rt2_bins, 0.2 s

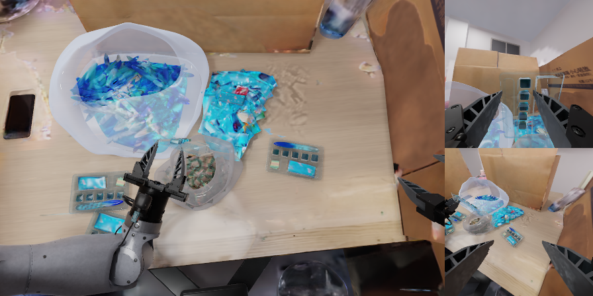R 251 -394 330, 74 31 -59, 40 -92 2, 82. L 386 52 224, 84 -39 38, -42 -91 -1, 54. Camera 94 -31 848, 41 -4 -91, -10 -99 0

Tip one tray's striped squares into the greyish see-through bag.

0 128 128 128 128 128 128 1 130 124 133 136 141 119 103
